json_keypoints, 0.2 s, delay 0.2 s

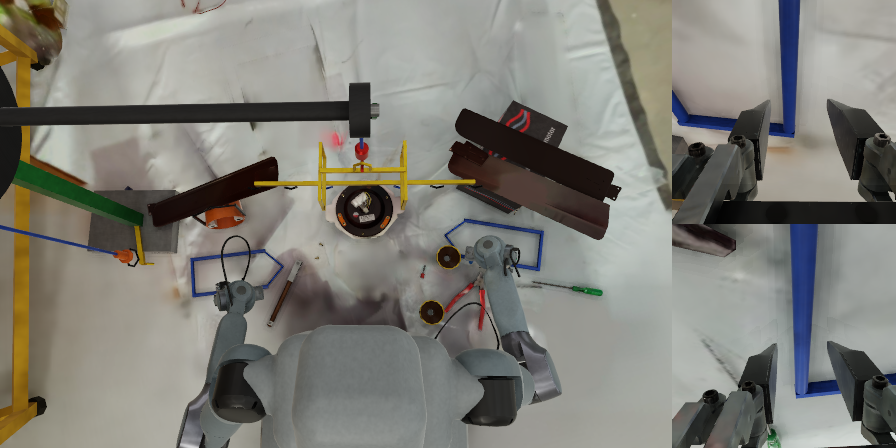R 288 -493 28, -1 -47 -88, 98 -16 7, 35. L 180 490 54, 6 48 -87, -98 -13 -13, 37. Camera 127 -7 1591, 19 7 -98, 1 -100 -6
{"right": {"points": [289.9, -436.1, 133.9, 261.1, -488.2, 26.2, 315.3, -497.2, 30.1]}, "left": {"points": [173.2, 432.3, 158.7, 152.2, 486.6, 50.0, 208.1, 493.8, 57.6]}}

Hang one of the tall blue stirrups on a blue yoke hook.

{"right": {"points": [290.3, -441.5, 124.8, 264.9, -494.7, 17.6, 312.0, -502.4, 21.0]}, "left": {"points": [173.0, 432.2, 158.6, 152.2, 486.4, 49.8, 207.7, 493.5, 57.4]}}
